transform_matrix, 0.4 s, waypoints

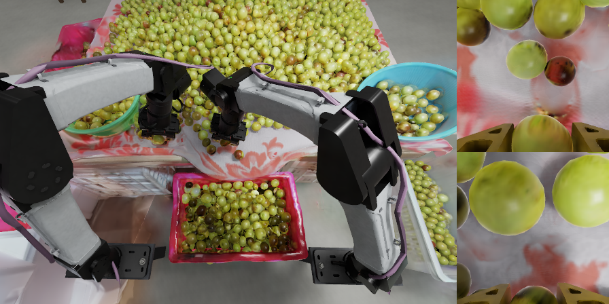R 341 23 407, 0 16 -99, -18 -97 -16, 26. L 333 222 441, -7 32 -94, 12 -94 -33, 32. Camera 55 -1 940, 42 2 -91, 2 -100 -2
right matrix: 0.984 -0.177 -0.001 0.341 -0.175 -0.971 0.165 0.023 -0.030 -0.162 -0.986 0.407; gripper: 0.026
left matrix: 0.991 0.119 -0.067 0.333 0.134 -0.936 0.324 0.222 -0.024 -0.330 -0.944 0.441; gripper: 0.032

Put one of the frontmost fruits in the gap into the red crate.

right matrix: 0.986 -0.163 0.029 0.343 -0.166 -0.968 0.189 0.025 -0.003 -0.191 -0.982 0.432; gripper: 0.022
left matrix: 0.989 0.149 -0.025 0.335 0.149 -0.940 0.305 0.216 0.022 -0.306 -0.952 0.458; gripper: 0.029
